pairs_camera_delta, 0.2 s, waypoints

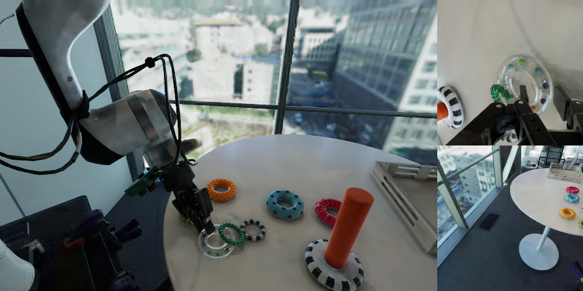R -31 192 504, 48 88 -2, -56 32 76, 35. Camera 432, 0 -88 -47

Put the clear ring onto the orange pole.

position x=-13 y=+1 z=+2 rotation rx=+0.3 ry=+0.8 rz=+0.0 grip=-34
